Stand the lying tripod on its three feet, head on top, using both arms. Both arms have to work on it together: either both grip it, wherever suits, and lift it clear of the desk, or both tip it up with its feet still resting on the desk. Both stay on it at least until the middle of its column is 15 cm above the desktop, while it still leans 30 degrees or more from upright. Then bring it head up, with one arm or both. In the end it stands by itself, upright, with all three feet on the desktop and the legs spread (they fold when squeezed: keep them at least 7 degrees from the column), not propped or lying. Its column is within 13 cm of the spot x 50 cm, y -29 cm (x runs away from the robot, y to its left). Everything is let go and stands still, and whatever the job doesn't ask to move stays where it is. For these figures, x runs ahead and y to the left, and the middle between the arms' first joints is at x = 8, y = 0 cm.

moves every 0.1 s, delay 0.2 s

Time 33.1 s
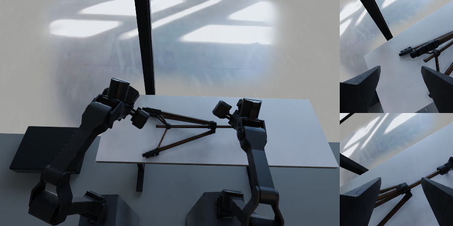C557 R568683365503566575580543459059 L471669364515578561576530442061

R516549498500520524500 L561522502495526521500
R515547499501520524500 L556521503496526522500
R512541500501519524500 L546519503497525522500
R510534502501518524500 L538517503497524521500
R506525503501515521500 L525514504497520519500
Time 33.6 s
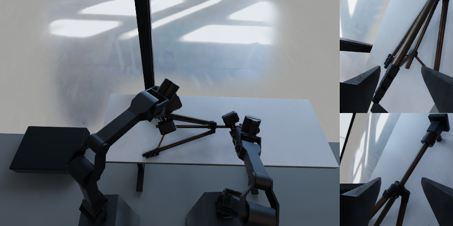C557 R575705363504566575542567439059 L497679365512587547532541415061

R505518504501513518500 L517510504498517516500
R502511504501509514500 L509507504499513513500
R501507504501507512500 L504506503499511510500
R501503503500505508500 L502503501499507507500
R501502501500503505500 L501501502500505504500
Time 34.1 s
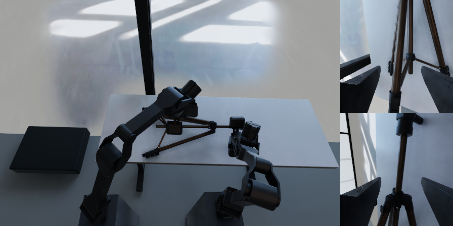C557 R578716365501566575504575434059 L507685367500591540492540409061

L499501502
hold
hold
hold
L500498501
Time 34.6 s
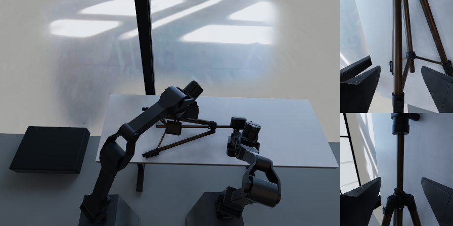C557 R577717365499566575497575434059 L507686367498592540484539409061

hold
hold
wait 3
R501502504 L500504502
R501506507 L501507504
R502512513 L503515507
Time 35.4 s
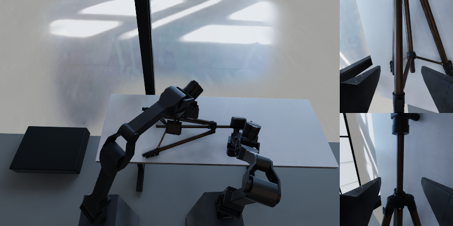C557 R578717365499566575497575434059 L507686367498592540484539409061

R502516520 L504522510
R502518522 L503525512
R502517521 L503524511
R501514517 L502519510
R502510515 L502515507
